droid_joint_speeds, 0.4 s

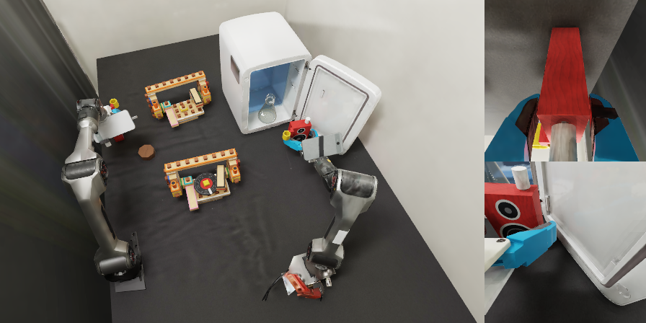R joints -34 106 -36 -35 -50 152, 508 -315 61, 92 17 -34, 19 -98 1, 110. L joints 86 125 -111 5 50 -56, 590 470 86, 48 18 -86, -37 93 -1, 60. Camera -191 -45 1030, 51 -3 -86, -3 -100 1

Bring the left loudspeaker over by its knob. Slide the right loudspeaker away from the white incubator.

[0.01, 0.02, -0.01, 0.01, 0.00, 0.00, 0.17, 0.00, 0.00, 0.00, 0.00, 0.00, -0.01, 0.54]
